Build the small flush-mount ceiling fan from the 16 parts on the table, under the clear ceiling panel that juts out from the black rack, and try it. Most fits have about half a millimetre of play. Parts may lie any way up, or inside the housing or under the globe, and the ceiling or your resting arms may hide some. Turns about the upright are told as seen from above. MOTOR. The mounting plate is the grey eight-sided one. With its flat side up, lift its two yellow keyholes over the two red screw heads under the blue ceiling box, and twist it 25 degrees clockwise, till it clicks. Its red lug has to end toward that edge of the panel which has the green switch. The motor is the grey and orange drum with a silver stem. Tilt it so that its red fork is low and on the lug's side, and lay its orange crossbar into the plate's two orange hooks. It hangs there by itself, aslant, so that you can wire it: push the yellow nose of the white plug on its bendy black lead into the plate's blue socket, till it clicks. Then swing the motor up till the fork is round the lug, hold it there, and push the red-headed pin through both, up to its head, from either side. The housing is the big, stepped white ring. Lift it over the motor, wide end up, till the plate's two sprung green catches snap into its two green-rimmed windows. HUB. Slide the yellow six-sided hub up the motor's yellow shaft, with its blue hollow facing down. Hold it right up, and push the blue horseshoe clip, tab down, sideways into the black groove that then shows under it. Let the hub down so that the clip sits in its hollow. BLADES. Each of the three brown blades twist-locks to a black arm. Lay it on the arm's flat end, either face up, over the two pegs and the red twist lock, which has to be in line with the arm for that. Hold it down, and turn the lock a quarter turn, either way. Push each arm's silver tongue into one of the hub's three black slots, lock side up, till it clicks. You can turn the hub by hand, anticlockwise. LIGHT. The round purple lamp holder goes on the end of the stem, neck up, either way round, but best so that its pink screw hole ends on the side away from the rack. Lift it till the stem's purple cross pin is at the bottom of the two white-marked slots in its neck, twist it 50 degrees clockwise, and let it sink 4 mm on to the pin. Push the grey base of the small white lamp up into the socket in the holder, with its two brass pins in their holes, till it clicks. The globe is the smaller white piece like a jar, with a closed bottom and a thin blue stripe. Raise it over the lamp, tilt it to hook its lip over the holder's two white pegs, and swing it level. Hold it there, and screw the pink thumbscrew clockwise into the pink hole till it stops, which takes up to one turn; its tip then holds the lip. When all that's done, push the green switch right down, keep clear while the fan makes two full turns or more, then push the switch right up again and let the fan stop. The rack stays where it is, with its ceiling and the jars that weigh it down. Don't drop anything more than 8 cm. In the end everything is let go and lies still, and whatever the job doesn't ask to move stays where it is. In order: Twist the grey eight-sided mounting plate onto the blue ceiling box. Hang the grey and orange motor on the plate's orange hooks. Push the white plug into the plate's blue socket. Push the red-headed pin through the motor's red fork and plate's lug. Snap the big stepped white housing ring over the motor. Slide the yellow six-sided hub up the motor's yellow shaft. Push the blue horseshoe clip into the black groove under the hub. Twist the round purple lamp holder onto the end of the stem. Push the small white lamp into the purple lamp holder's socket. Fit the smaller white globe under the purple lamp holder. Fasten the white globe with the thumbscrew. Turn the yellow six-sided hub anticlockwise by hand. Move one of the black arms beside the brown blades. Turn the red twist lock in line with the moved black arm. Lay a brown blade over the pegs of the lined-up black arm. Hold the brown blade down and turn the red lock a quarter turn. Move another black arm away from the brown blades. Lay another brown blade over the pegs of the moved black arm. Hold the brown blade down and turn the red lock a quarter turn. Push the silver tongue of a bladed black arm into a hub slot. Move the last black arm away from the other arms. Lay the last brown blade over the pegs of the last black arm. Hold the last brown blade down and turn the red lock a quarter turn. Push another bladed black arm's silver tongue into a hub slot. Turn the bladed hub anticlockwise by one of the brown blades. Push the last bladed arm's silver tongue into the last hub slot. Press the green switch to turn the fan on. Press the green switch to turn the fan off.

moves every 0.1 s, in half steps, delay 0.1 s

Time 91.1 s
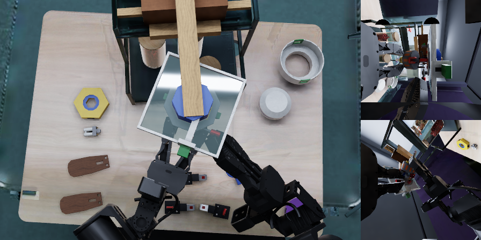C579 R518711284431464562474432431012e606708175 L511731302536501593593500464034e421714191

L496488492
L496488496
L498490498
L498492502
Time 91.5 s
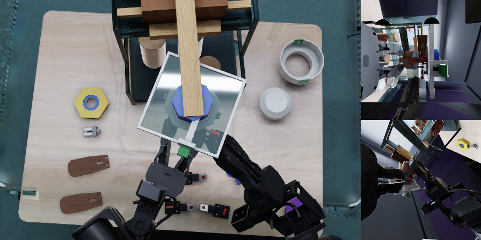C579 R518711284431464562474432431012e606708175 L510730301536501593593500464034e420713190

L500492502
L500492502
L498492502
L498492502
L500492502
L500492502
L500494502
L500494502
L500494502
L500494502
L500494502
L498494502
L498494502
L500496502
L500496502
L500496502
L500496502
L500496500
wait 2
L498494498
L498492494
L498494494
